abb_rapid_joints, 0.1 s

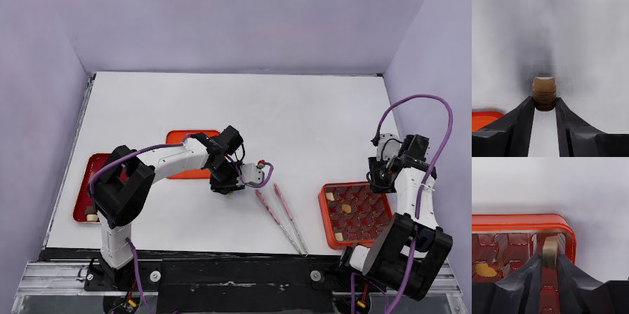R joints -28 71 45 -39 -11 -29, 236 -411 79, 47 -3 -88, 6 -100 7, 14. L joints -44 109 74 -40 17 50, 259 27 27, -3 -37 -93, -100 10 -1, 21. Camera -186 -1 951, 52 0 -86, -1 -100 0
T_ROB_R: MoveAbsJ [-28.0,70.8,45.1,-38.7,-11.0,-29.3], vmax, fine, tool0;
T_ROB_R: g_MoveTo 13.6;
T_ROB_L: MoveAbsJ [-43.8,109.2,73.8,-39.7,17.2,49.6], vmax, fine, tool0;
T_ROB_L: g_MoveTo 20.8;

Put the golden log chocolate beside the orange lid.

T_ROB_R: g_MoveTo 0.0;
T_ROB_L: MoveAbsJ [-43.9,109.2,73.8,-40.5,17.4,49.8], vmax, fine, tool0;
T_ROB_L: g_MoveTo 13.2;
